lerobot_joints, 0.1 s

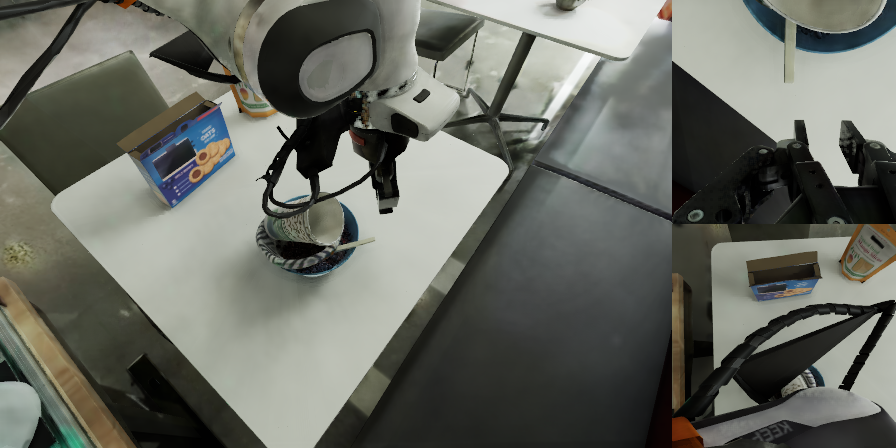R joints -15 21 -6 -111 -6 140 30, 601 -245 160, 7 -14 -99, 73 68 -5, 31. Camera 303 -394 568, 43 36 -83, 63 -77 -1
{"j1.pos": -14.6, "j2.pos": 21.0, "j3.pos": -6.3, "j4.pos": -111.2, "j5.pos": -6.1, "j6.pos": 139.6, "j7.pos": 30.4, "grip.pos": 35}

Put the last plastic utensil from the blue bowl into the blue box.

{"j1.pos": -17.5, "j2.pos": 22.7, "j3.pos": -4.7, "j4.pos": -110.0, "j5.pos": -1.1, "j6.pos": 136.0, "j7.pos": 25.8, "grip.pos": 34}
